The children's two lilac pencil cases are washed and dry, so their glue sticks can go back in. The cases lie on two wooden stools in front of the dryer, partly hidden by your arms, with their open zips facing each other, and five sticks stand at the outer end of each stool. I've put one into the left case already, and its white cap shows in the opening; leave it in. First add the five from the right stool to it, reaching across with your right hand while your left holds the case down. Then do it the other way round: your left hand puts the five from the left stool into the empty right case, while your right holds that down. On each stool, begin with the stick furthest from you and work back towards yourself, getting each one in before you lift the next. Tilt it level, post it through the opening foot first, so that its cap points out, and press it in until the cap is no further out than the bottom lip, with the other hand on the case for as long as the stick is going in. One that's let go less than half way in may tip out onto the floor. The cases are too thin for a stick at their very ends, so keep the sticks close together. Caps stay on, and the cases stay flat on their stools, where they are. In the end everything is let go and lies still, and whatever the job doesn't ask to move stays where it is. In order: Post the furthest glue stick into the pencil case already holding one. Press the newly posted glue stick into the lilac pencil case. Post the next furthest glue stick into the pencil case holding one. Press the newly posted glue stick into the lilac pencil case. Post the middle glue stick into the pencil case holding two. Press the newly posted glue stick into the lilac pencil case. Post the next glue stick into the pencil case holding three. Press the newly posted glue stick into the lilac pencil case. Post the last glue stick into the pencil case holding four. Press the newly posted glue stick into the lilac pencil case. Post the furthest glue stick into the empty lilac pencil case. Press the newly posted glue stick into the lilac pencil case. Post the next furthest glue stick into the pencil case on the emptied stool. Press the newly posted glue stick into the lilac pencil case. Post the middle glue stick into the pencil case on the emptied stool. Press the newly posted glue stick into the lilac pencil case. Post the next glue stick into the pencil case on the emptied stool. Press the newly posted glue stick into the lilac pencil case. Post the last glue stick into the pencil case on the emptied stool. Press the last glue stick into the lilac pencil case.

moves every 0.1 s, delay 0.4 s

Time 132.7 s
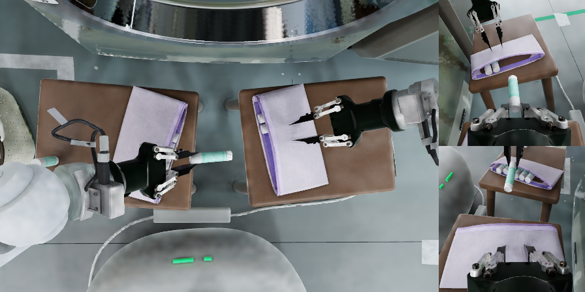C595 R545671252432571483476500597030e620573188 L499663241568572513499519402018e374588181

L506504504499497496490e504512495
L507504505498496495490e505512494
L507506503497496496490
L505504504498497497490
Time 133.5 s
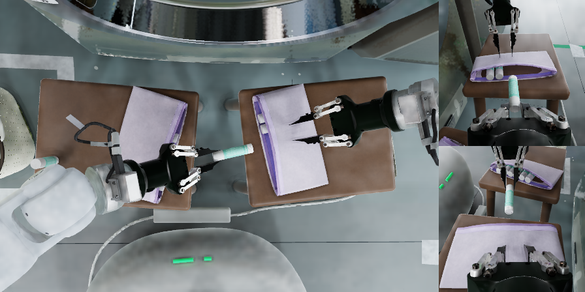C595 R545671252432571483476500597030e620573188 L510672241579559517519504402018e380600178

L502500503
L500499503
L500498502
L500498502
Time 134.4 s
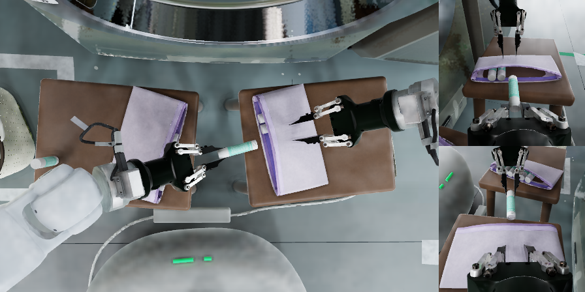C595 R545671252432571483476500597030e620573188 L513674243582554519523500403018e382604178

L514503502
L527507504500501501490
L527507504
L519506507
L515505508
L514502506
L511502505
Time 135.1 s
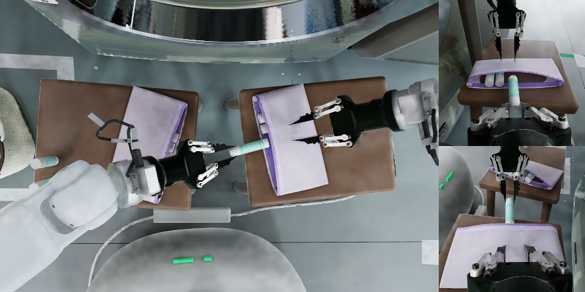C595 R545671252432571483476500597030e620573188 L520675244582554519522500403018e386607181

L508503504
L507503504
L506503504
L506502503
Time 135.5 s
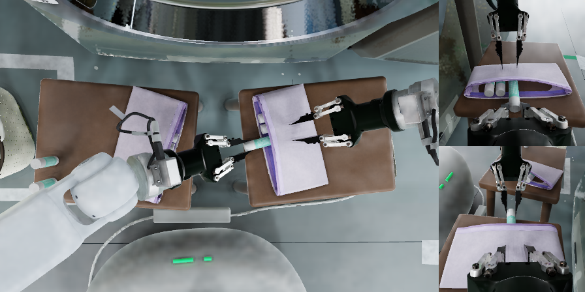C595 R545671252432571483476500597030e620573188 L527676246582554519522500403018e392609184

L506502503
L506502503
L502502502
L499502501
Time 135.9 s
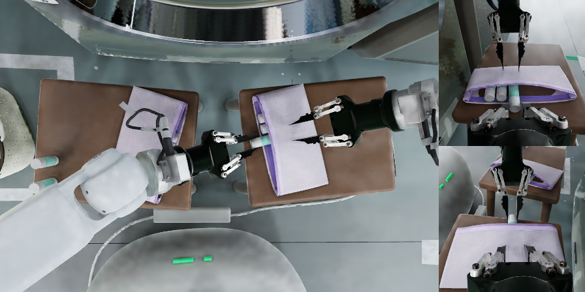C595 R545671252432571483476500597030e620573188 L530676248582554519522500403018e395611186

L498502501
L499502501
L499502501
L499501500
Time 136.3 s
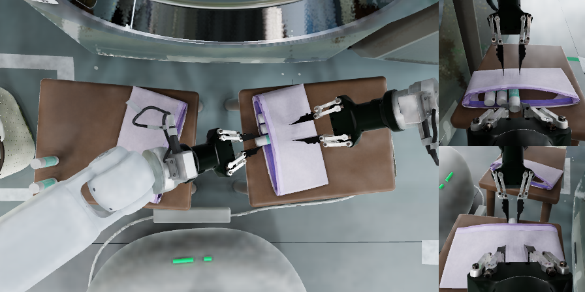C595 R545671252432571483476500597030e620573188 L533676248582554519522500403018e397611187

hold
hold
L496499499500500500514
L492499498500500500508
L491499498500500500506
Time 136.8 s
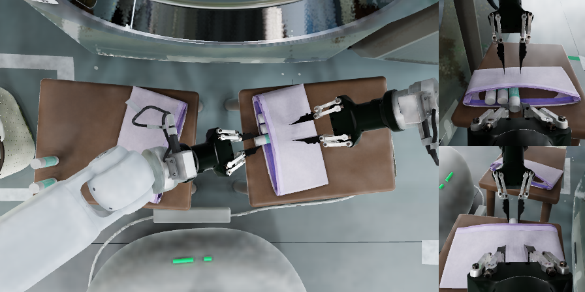C595 R545671252432571483476500597030e620573188 L532677249582555519523500403018e397611187

L492499498
L493499497
L493500497
L494499497
L497499498
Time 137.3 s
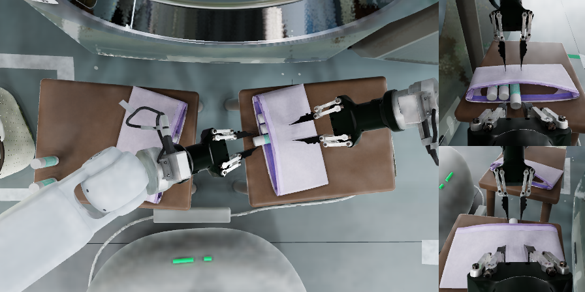C595 R545671252432571483476500597030e620573188 L529677248581555519523500403026e395610186

L499499499
L500499498
L500499498
hold
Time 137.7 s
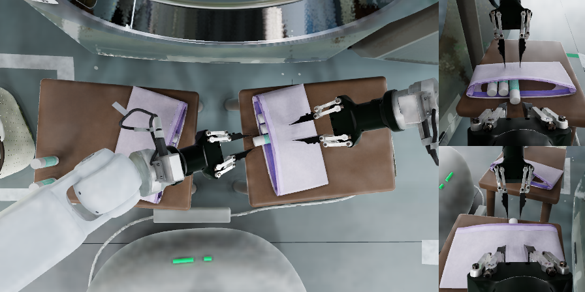C595 R545671252432571483476500597030e620573188 L527677248581555519522500403026e393609185

hold
hold
L501499500500500500483
L502498500500500500483
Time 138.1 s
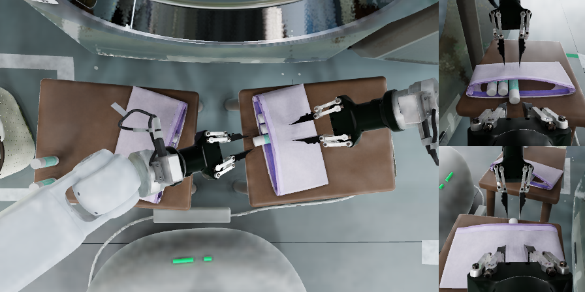C595 R545671252432571483476500597030e620573188 L527676247581555519522500403026e393609185

L507498501500500500488
L510499502
L511499503
L507500504
L507501504
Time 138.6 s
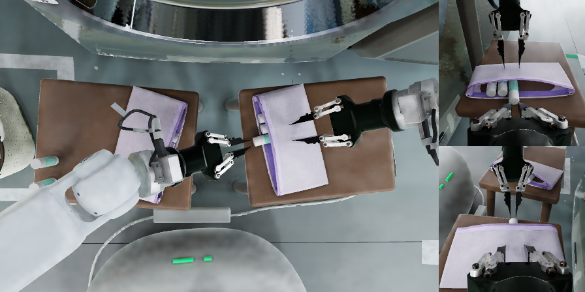C595 R545671252432571483476500597030e620573188 L527676247581555519522500403009e393609185

L507501503
L507500503
L505500503
L503500502
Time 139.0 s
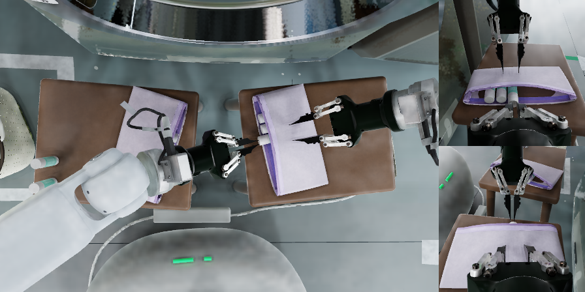C595 R545671252432571483476500597030e620573188 L530676248582555518522500402006e395610186

hold
hold
hold
hold
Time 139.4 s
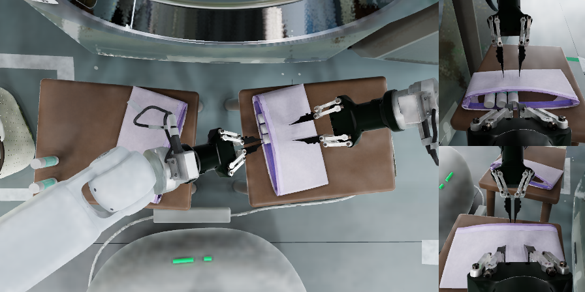C595 R545671252432571483476500597030e620573188 L533675248582555519522500403006e397611187

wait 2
L486490497502504504530
L471480495505507508530
L466475497508509510521
L471478492509511511506
L472481491509512512500
L470482492509512513500
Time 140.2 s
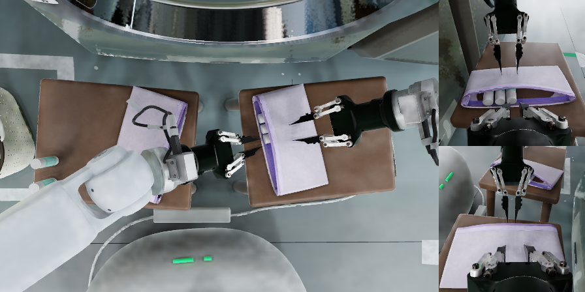C595 R545671252432571483476500597030e620573188 L532675247580557517520501402014e396610188

L469484493509512512500
L468485492509512512500
L467487492509512513500
L468486492509512512500
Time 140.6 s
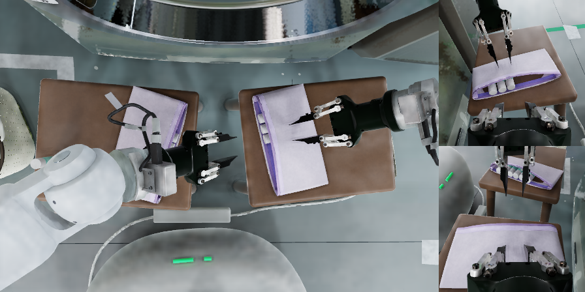C595 R545671252432571483476500597030e620573188 L518667246572568514504515401036e387597190

L468487493509511512500
L467488493509511513500
L467489492509512513500
L466490492509512512500
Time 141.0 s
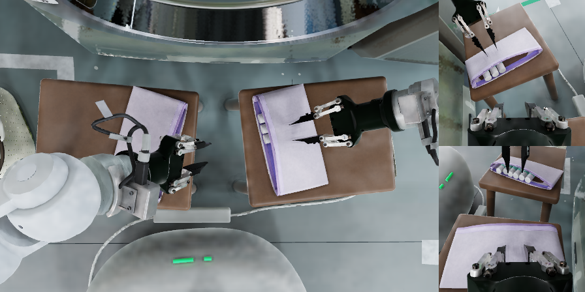C595 R545671252432571483476500597030e620573188 L502661243558581512481528406036e380584191

L467491492508512512500
L467492492508512513500
L467492493509512513500
L466493492509512512500e488492485
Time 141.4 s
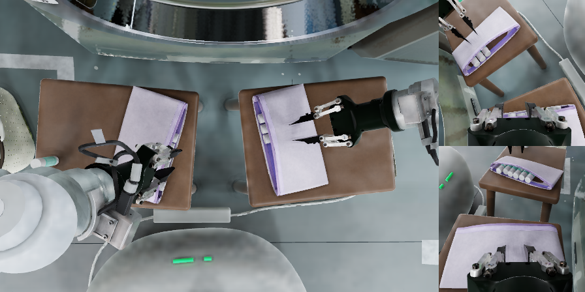C595 R545671252432571483476500597030e620573188 L488656241543589515460534415036e375574190

L466494492508512512500e488494483
L466495492508511512500
L466495494509512512500
L466497492508512513500
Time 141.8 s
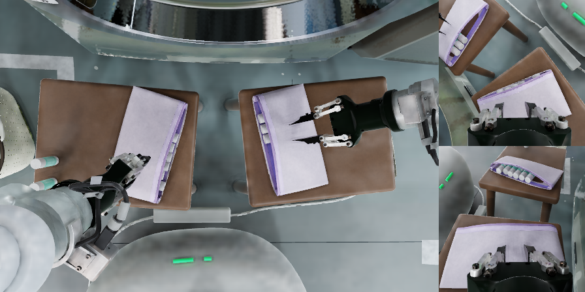C595 R545671252432571483476500597030e620573188 L475654239530593520442534426036e372567187

L466498493508511513500
L466499494508512512500
L465502494508512513500
L465503494508511513500
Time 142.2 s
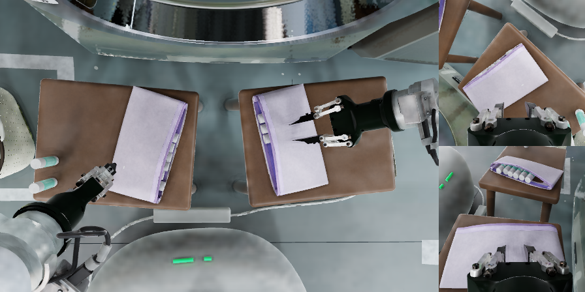C595 R545671252432571483476500597030e620573188 L460651237516595528425530442036e367564180

L481503494504506507500
L483505495503505506500
L479506498505508508500
L478507495504507508500
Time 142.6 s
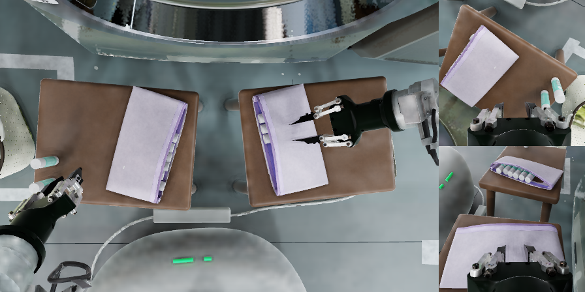C595 R545671252432571483476500597030e620573188 L443651236502592540410519461036e362561171

L489505496501504504500
L493506497501503503500
L491507500502503504500
L490508498501503504500
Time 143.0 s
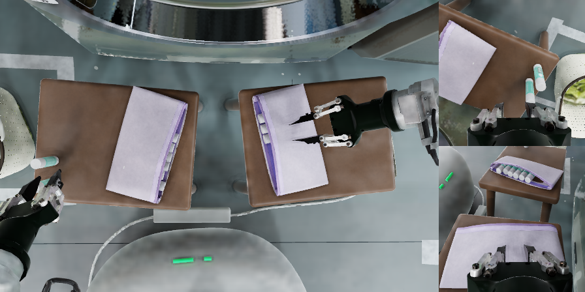C595 R545671252432571483476500597030e620573188 L435652236495588547405510471036e360560164

L492506499502503503500
L492506499501502503500
L492507498501502503500
L492506500501503503500
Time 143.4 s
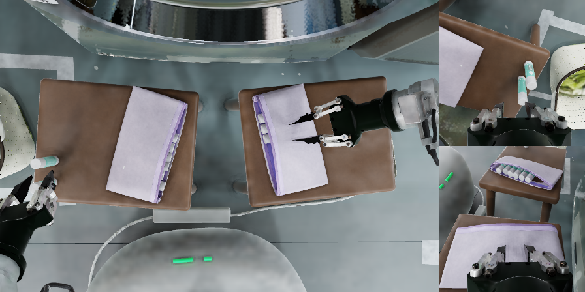C595 R545671252432571483476500597030e620573188 L432654236493586550403506476036e359560162

L492506498501502503500
L495503499
L498503497
L499502498
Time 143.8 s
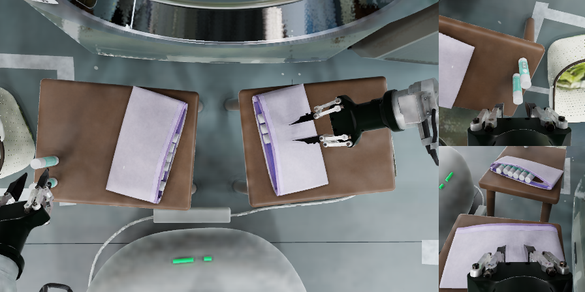C595 R545671252432571483476500597030e620573188 L429656237492584553402502481036e359561160

L499501498
L499501498
hold
hold
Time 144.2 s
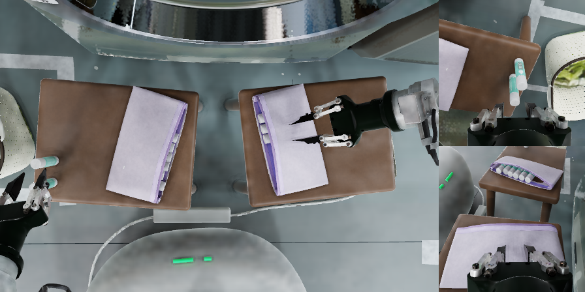C595 R545671252432571483476500597030e620573188 L427657236491583554402501482036e359561160

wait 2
L499505503
L499510506
L499511507
L500509506
L500507505
L500506505
L500506505
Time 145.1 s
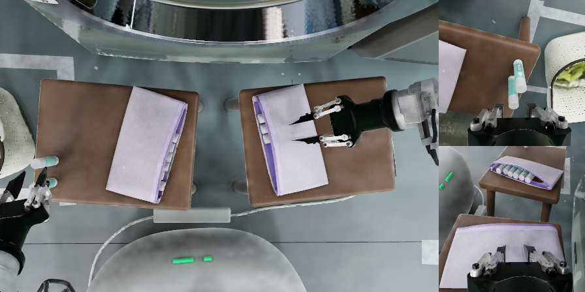C595 R545671252432571483476500597030e620573188 L427659237490584554402500482036e359561160

L500507505
L500505503
L500502501
hold
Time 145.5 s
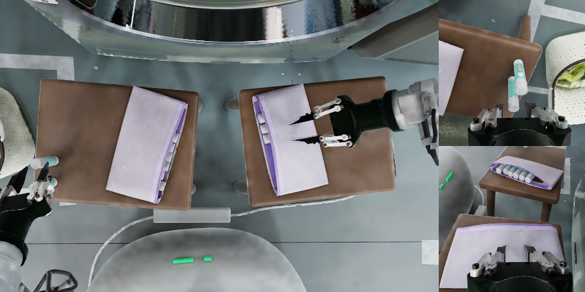C595 R545671252432571483476500597030e620573188 L426662239490584554402500482036e360562162

hold
hold
hold
hold
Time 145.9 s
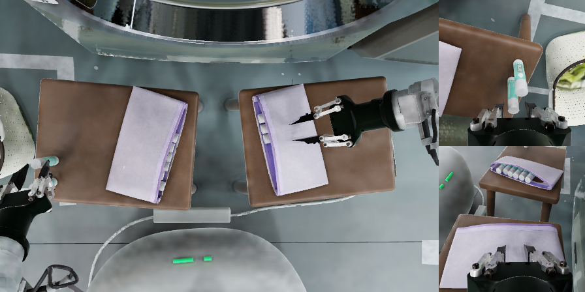C595 R545671252432571483476500597030e620573188 L426663240490584554402500482036e360563164

L501501501500500500464
L500501501500500500464
L500500500499500500476
L500500500499500500483
L500500500500500500483
L500500500500500500483
L504485500497497496490
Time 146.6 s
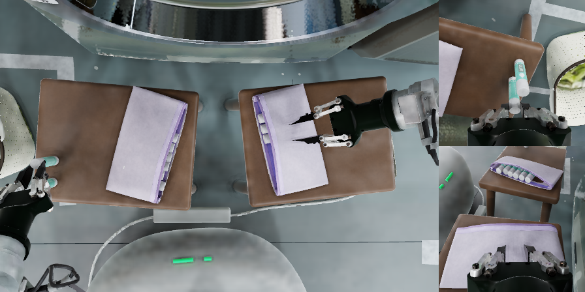C595 R545671252432571483476500597030e620573188 L426664240490584554402500482018e360563164

L508469499494493492490
L515463503494490489490
L520468503494489487490
L525475503494489487490
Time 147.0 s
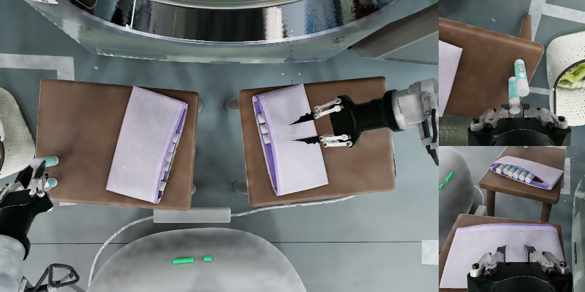C595 R545671252432571483476500597030e620573188 L427663239491585552402501481018e360562164

L528479502493489488490
L530485502492489488490
L531489502493489487490
L531494501493489487490
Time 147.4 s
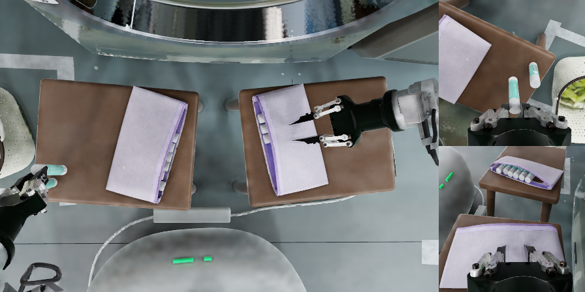C595 R545671252432571483476500597030e620573188 L433652238499591541407514465018e359560163

L532497501492489487490
L532501500492489488490e507512515
L531503500492488488490e507514513
L533505499491488487490
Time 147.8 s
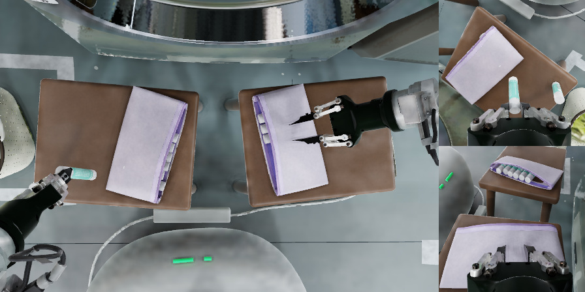C595 R545671252432571483476500597030e620573188 L446647237511595531418526448018e362560169

L531505500492489487490
L531507500492489487490
L530509500491488488490
L530510500491488488490
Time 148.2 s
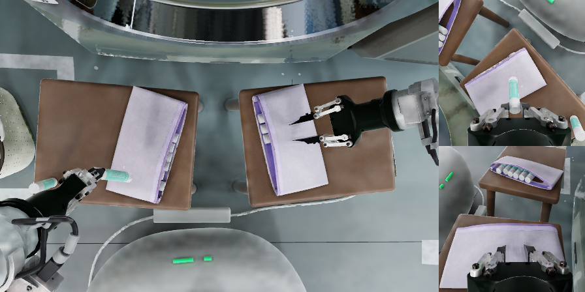C595 R545671252432571483476500597030e620573188 L460648236525594522434533432018e364564175

L530510500492489487490
L529512500492489487490e506523501
L529513500491488488490e507525501
L529514500491488488490
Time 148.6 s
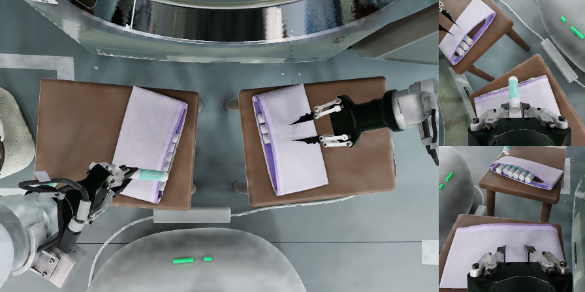C595 R545671252432571483476500597030e620573188 L474651236540591515454534418018e367569179

L529514501491489487490
L528515500491488487490
L528516501491488487490
L527517500491489488490
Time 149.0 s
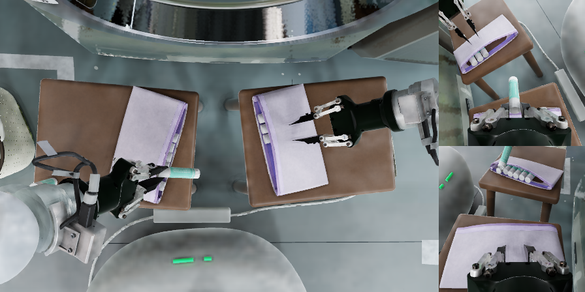C595 R545671252432571483476500597030e620573188 L486656235554583513474531408018e369577180

L526518502491489488490
L515510502495493493490
L512510502496494494490
L516509504495493491490
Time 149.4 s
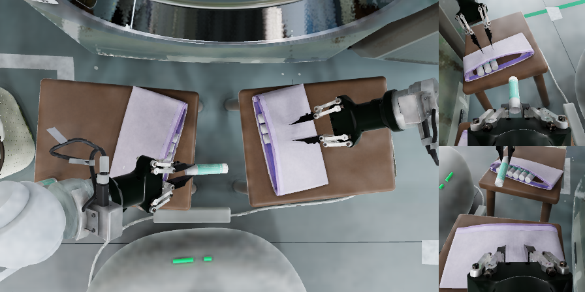C595 R545671252432571483476500597030e620573188 L498662236567573513496521402018e372586180

L516513500494493492490
L508508503497496496490
L508505503498497496490
L508505503497496496490
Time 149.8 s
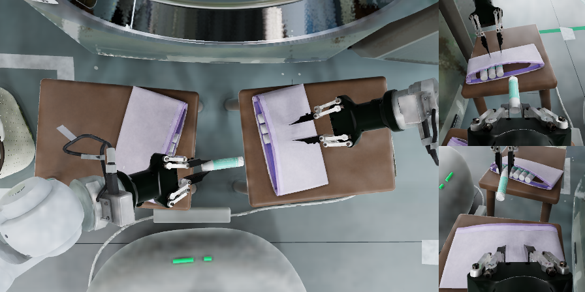C595 R545671252432571483476500597030e620573188 L505666237574566516508514401018e375592179

L508506501497496496490
L507504502498497496490
L506504502498498497490
L505504502498497497490
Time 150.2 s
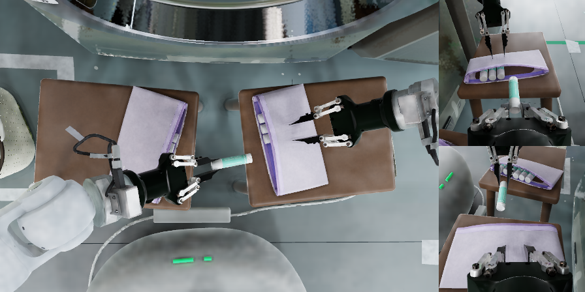C595 R545671252432571483476500597030e620573188 L510670237578560517516507402018e378597178

L506503503499497497490e504510495
L505504501499498497490
L503501501
L501500502
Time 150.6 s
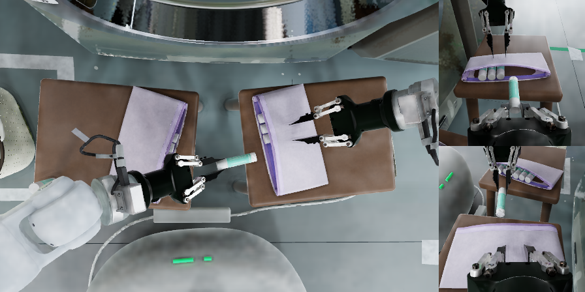C595 R545671252432571483476500597030e620573188 L513673237580557518521502402018e379601177

L501498502
L501498501
L501498501
L501498501
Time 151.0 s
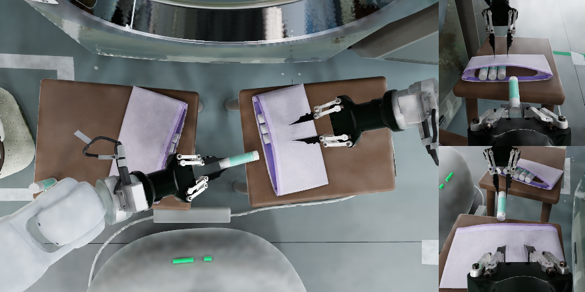C595 R545671252432571483476500597030e620573188 L514674238582555519523500403018e381604176

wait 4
L515503502
L527505504499500501490
L527506504
L519504507
L515505507
L514503507
L511503505
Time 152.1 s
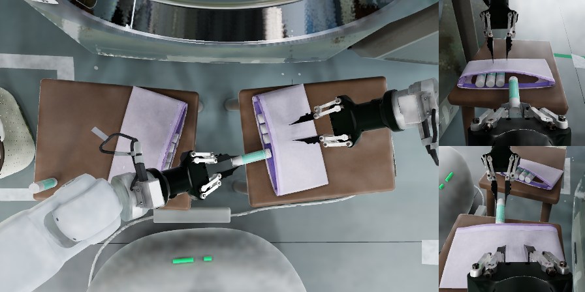C595 R545671252432571483476500597030e620573188 L520675238582554519523499403018e385606178

L508503505
L506503504
L505502504e506506500
L505502503e506506499
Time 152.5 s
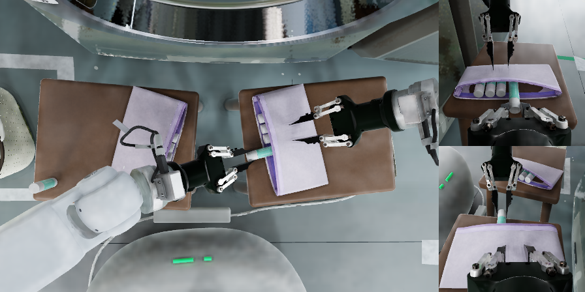C595 R545671252432571483476500597030e620573188 L529675241582554519523499403018e391610183

L506502502
L505503502
L502502502
L500502501
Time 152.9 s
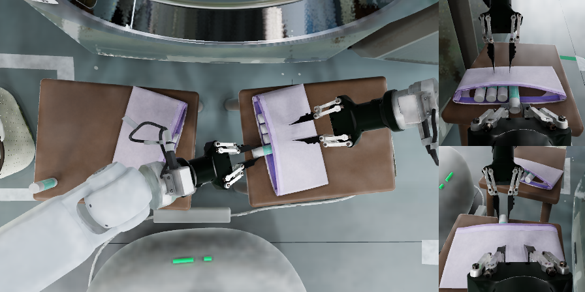C595 R545671252432571483476500597030e620573188 L531676243581555519523500403018e394611184

L499502501
hold
hold
hold
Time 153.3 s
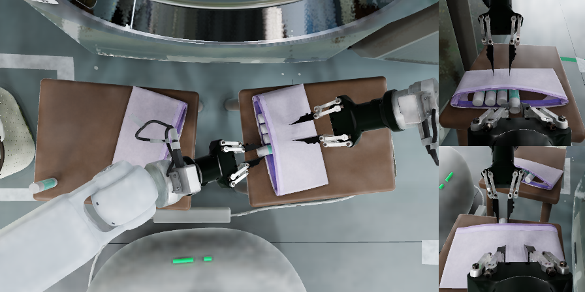C595 R545671252432571483476500597030e620573188 L534676243582554519523499403018e396613184

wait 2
L495499499501500500514
L491499499501500500508
L490499498500500500505
L492500497
L493499497
L493499497
L493499497
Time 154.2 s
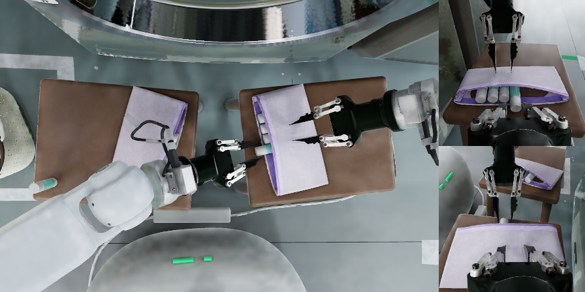C595 R545671252432571483476500597030e620573188 L532676244581555520524500403026e395612184

L495499497
L498499498
hold
hold
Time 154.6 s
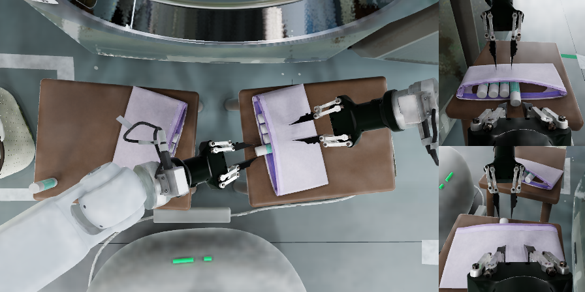C595 R545671252432571483476500597030e620573188 L528676243581555520523500403025e392611183

hold
L501500499500500499483
L501500499500500500483
L506501500500500500489
L510500502
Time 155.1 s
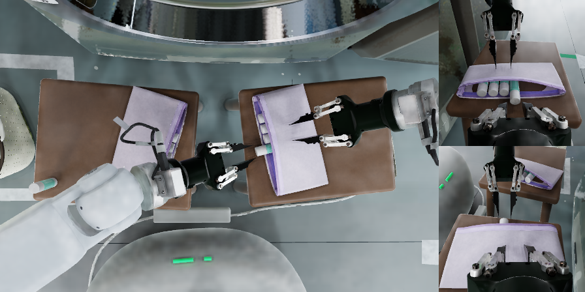C595 R545671252432571483476500597030e620573188 L528676243581555520523500403025e391611182

L511500502
L508501503
L507501504
L507501503
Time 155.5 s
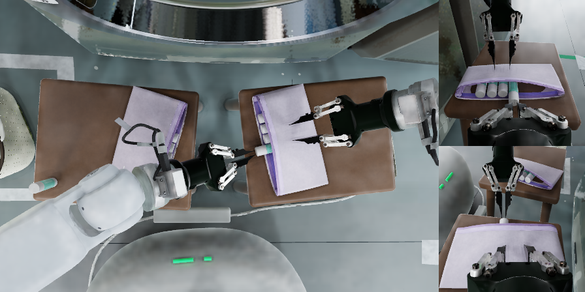C595 R545671252432571483476500597030e620573188 L529676242582555519523500403007e392611182

L507501503
L506501502
L503501502
hold
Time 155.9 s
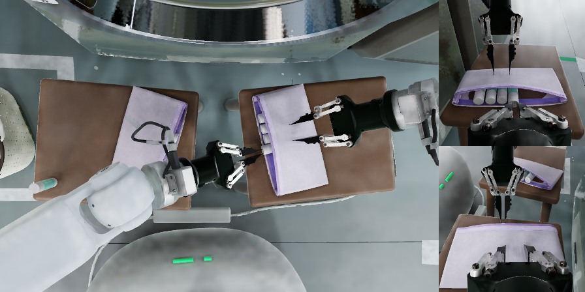C595 R545671252432571483476500597030e620573188 L533676243582554519523500403007e395612184

hold
hold
hold
hold
